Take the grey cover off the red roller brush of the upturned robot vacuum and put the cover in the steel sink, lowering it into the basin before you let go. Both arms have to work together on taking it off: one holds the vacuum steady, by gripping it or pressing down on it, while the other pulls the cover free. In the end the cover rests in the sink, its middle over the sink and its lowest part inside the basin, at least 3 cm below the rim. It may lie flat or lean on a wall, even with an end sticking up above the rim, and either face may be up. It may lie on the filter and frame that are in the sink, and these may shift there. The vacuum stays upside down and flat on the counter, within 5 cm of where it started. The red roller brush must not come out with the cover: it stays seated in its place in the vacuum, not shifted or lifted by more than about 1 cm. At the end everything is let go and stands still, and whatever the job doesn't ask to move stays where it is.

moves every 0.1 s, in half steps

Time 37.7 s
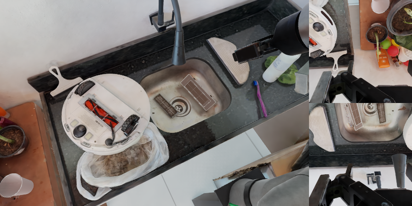C564 R560603335478587543410498457087e612562194 L396604259478589541409496459088e475561132

R484508497499492497494 L504506511497506501460
R468514494500482496494 L508514521494512499460
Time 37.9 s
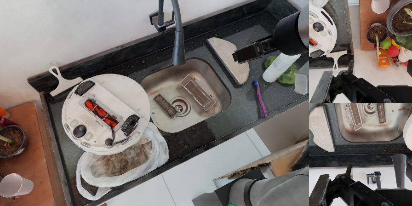C564 R560603335478588543410498457084e612562194 L396604259478589541409496459079e475561133

R441526488500470491494 L515524540489520499460
R421534485499458488500 L520534558485528500460
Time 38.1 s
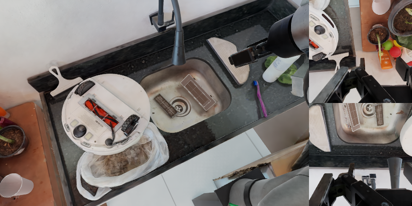C564 R556605333477588541413500450081e614562195 L397606261480590539407495463051e473559133

R430528490501466489500 L516526556487524499460
R425530490501464489500 L516526565486528498460
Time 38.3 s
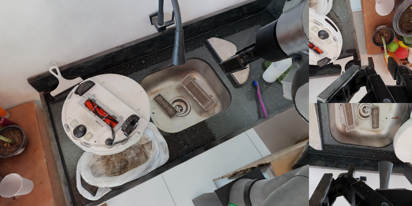C564 R551608332475589538418502443081e616560198 L399610264482591537405495469023e470556135

R423532491501460489500 L514524570483530499470
R435528492501464489500 L511516562486528498485
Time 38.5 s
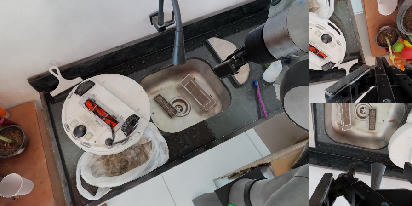C564 R546610331475590536424504435081e618558201 L400612267485593535403493475003e466553138

R428530493501462489500 L512520569486528498495
R422534493501458489500 L512524574486532498500
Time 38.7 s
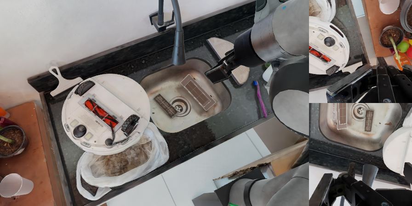C564 R541613330474591533430506429081e619556205 L402614271487594532402493482000e463549142

R430526494500464491500 L512520565488528497500
R424530493500462491500 L515524568486530496500
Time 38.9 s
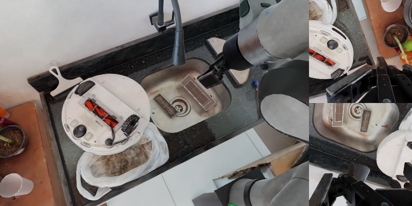C564 R536616329474591531437508422081e619553209 L403616275489595529401492489000e459546146

R419532494499460488500 L515526573486532496500
R429524496500464491500 L514520566489528495500
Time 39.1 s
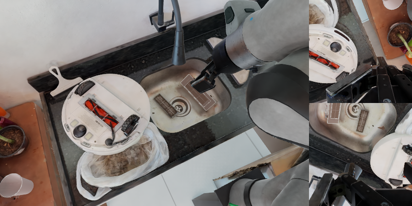C564 R531619328474592528445510417081e619551213 L404619278492596526400492496000e456543151

R422526497498462490500 L515526568489530495500
R415526498499460488500 L517530572491532496500
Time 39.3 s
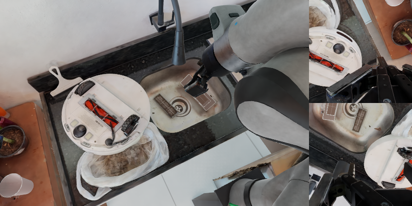C564 R527621327474593526453511412081e618548218 L406621282494597524400493504000e453540156

R425522501498464490500 L514524564494528495500
R418526502498462490500 L517528567494530495500
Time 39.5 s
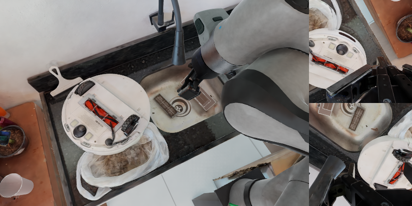C564 R521624326475594523462512408081e616545223 L407624285496598522401494511000e451538160

R413530502498460490500 L518532570494534495500
R421526503497464492500 L516526565494530493500
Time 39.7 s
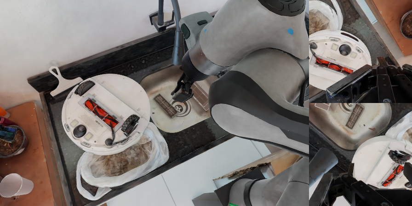C564 R516626326475595521471514405081e614543228 L409626289499598520402495519000e448537165

R415528503497462492500 L518532566496532494500
R412532504496460489500 L517534567496532494500
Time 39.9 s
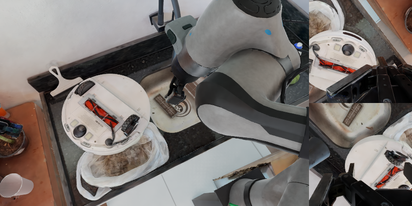C564 R511629325476595519480514403081e610540233 L410629292501598518403496526000e446536170

R421526503497464492500 L516530560498530495500
R416530505497464492500 L518534561499530493500
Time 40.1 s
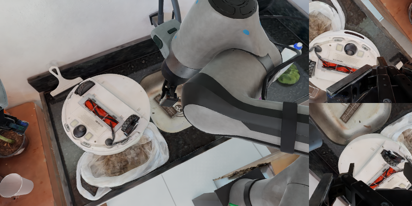C564 R506632325478596516490514402081e606538237 L412632296504598517406498533000e445535174

R412534505495460491500 L519536564502532492500
R419530504497464492500 L515532558503530493500
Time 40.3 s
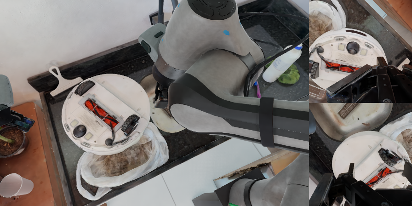C564 R501635324479597514500514401081e601536242 L414635299507598517408500540000e443535179

R413534506495464491500 L515536558503530493500
R409536506497462492500 L518538557506532492500
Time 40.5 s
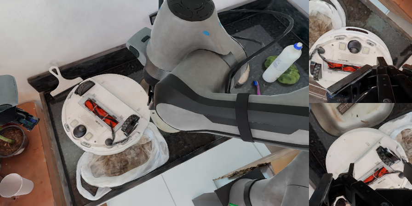C564 R496637324481597511509513401081e596535246 L415638302510598517412501547000e442535183

R418532506497464492500 L516532551505528494500
R413536508497464492500 L516536551506530492500
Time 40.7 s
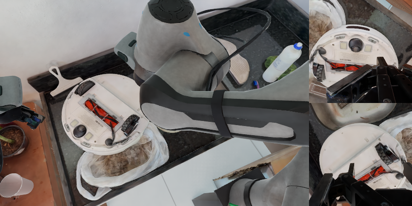C564 R490640324483598509518513403081e590535250 L417641304513598517415502553000e442534187

R410538509495462491500 L518536552509530491500
R417534508497464492500 L515532549509528491500
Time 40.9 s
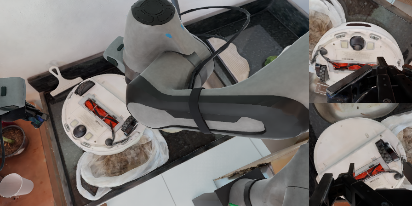C564 R485643324484598508528512405081e584535253 L418644306517597517420504559000e441535190

R413538508497464492500 L516536547510528492500
R411540507496462489500 L516538547510530492500
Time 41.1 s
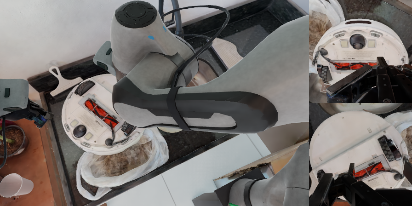C564 R479647324486599506536511408081e578535257 L420647309521596518424504565000e441535194

R416536505496464489500 L516534542510526492500
R413538506496464489500 L514536542513526491500
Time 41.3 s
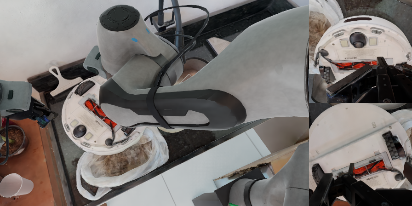C564 R474650324488599505545510411081e571536259 L422650310525595519429505570000e441535197

R410540505494462489500 L514536542513528491500
R418536502494464489500 L513534539513526491500
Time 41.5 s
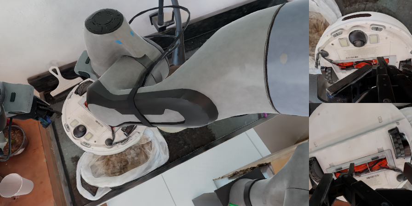C564 R469653325491599504553509416081e565538262 L423652312529594520434505575000e440536200

R416536501494464489500 L511534538513524491500
R420534501494466489500 L510530535512522492500
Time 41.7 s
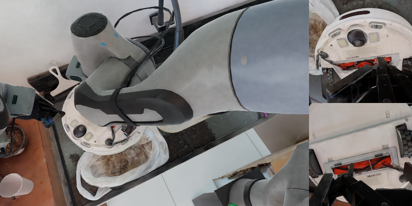C564 R463656325493600503561507421081e559540264 L424655314532592520438504579000e440536203

R428530500495470491500 L509528533512520492500
R436526501494474493500 L508522530511518494500
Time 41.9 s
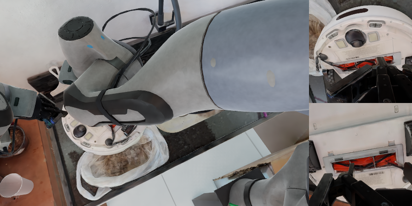C564 R459659325495600502566505425081e553543266 L425657315535591521442503582000e440537206

R447520500494478493500 L507518528509514495500
R456514500496480494500 L504512524507512494500
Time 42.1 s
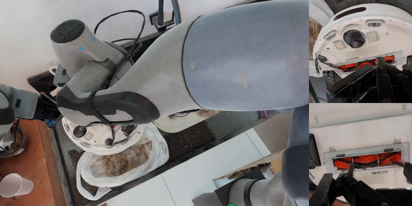C564 R455661325497600502570503429081e550545268 L426659316537590522445502584000e440538208

R463508498495484496500 L505508522506510496500
R468504498495486496500 L504506520506510496500
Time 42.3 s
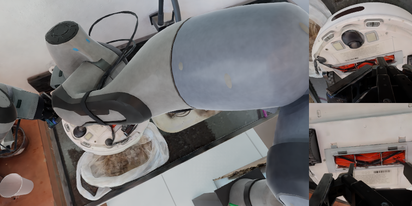C564 R453663325498600501573503431081e548546269 L426660316537590522447501585000e440538209

R472502498497488497500 L505506518504510495500
R474502499497488497500 L506506516504508495500
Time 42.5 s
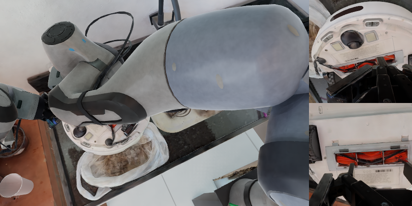C564 R452663325498600501574502433081e546547269 L426660317538590522448501586000e440538210

R474504499497488497500 L506506516504508495500
R478504499497490497500 L503504517504508495500
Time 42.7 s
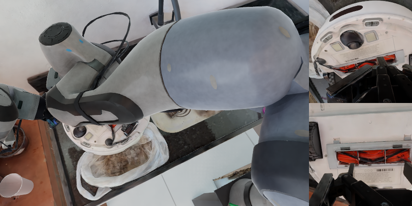C564 R450664325499600501576502435081e545548270 L427661317539589522449501586000e440538210

R483500499497492497500 L502502514504506495500
R487498499497494497500 L502500514502504496500
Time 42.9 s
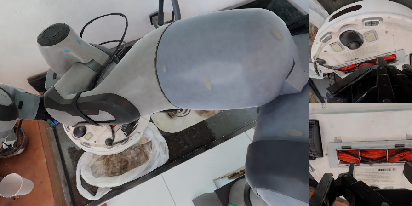C564 R449664325499600501576501435081e544549270 L427661317540589522450500587000e440539211

R492494498497496497500 L500498513
R494494499 L500496513
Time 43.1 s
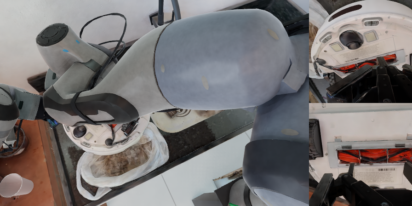C564 R449664325500600500576501436081e544549270 L427661318540589522450501587000e440539211

R494494499 L499496513
R494494499 L499498511
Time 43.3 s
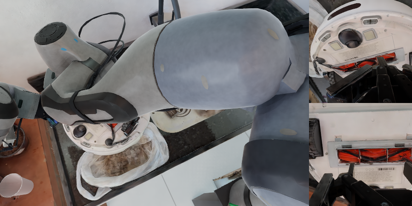C564 R449664325500600500577500436081e543549270 L427661318541589522451501587000e440539212

R494498499 L499502506
hold
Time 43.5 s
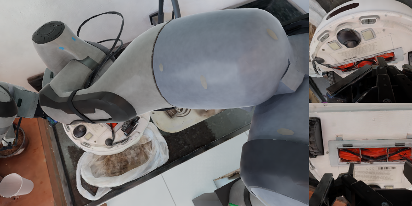C564 R448663325500600500577499437081e543549270 L427661319541588522451501587000e440539212

hold
hold
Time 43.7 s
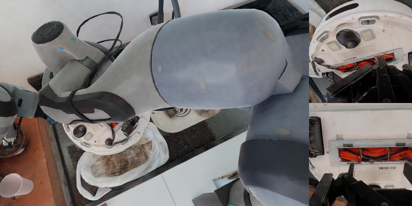C564 R448664325501600500577499437081e543550270 L427661319541588522451501587000e440539213

hold
hold
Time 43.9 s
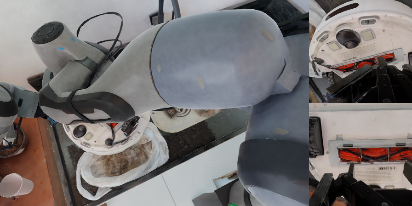C564 R448664325501600500577499437081e543550271 L427662319541588522451501587000e440539213

hold
hold
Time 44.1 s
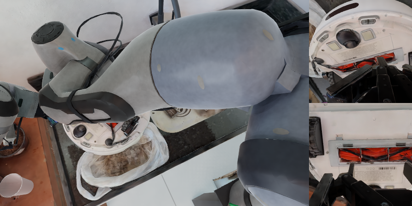C564 R448664325501600500577499437081e543550271 L427661319541588522451501587000e440539213

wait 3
R503516499 L506520501
R503536499499498502500 L514540504
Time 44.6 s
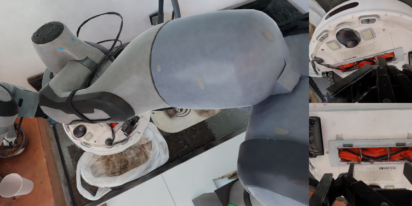C564 R448664325501600499577499437081e542550271 L428662319542588523451501587000e440539213

R503536499 L512542503
R502548501 L510556502
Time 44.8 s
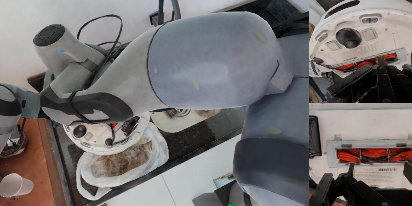C564 R448667325501600499578498437081e542551271 L429664319543588522451501587000e440540215

R504552502 L505558503
R504552502 L504556502
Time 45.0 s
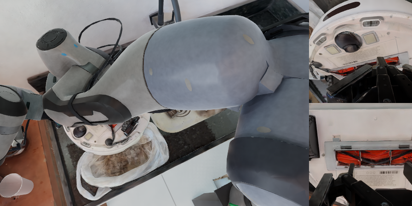C564 R448670325502600499578498437081e540552272 L429668320543588522451502587000e441541217

R504546502 L502552501
R504538502 L501542503
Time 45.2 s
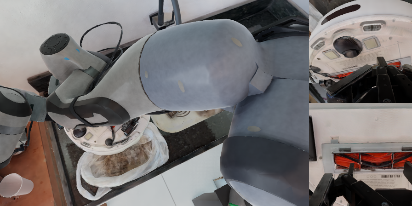C564 R448673325502600499578498437081e539553272 L430671320543588522451502587000e441542219

R502532501 L499534502
R503526499 L499526502
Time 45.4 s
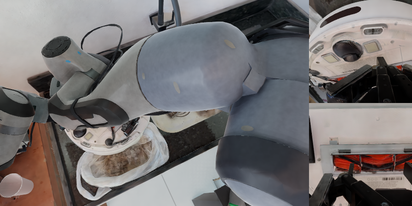C564 R448675325502600499578498437081e538553272 L430673320543588522452502587000e441542220

R503524499 L497522503
R503522499 L497524503
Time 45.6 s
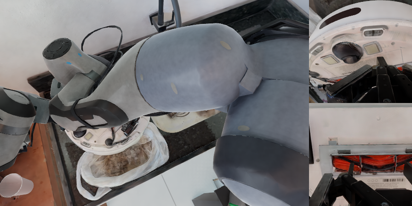C564 R448676325502600499578498437081e538554273 L430674320542588522452502587000e441543221

R504522500 L497526503
R504520500 L497526503
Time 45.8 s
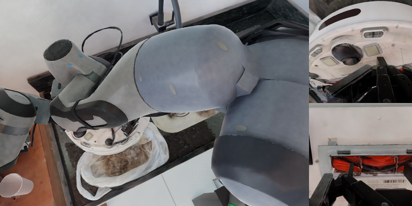C564 R448677325502600499578498437081e537554273 L430674320543588522451502587000e441543222

R504516500 L497522503
R504512502 L497520501
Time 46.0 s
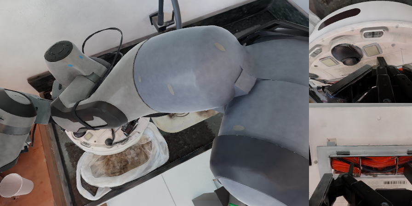C564 R448678325502600499578498437081e537554273 L430675320543588522451501587000e441543222

R504508502 L497520501
R504506502 L497520501
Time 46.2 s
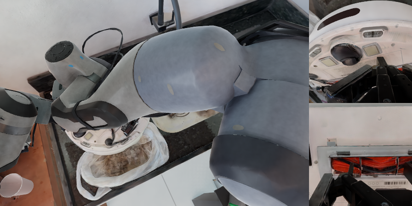C564 R448679325501600499578499437081e537554273 L430675320542588523451501587000e441543222

R504506500 L496520498
R505504498 L497518497
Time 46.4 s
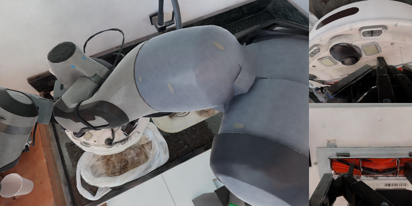C564 R448679325500600499578499437081e537554273 L430675321542588523451500587000e441543222

R503500497 L496518494
R502496496 L496518494
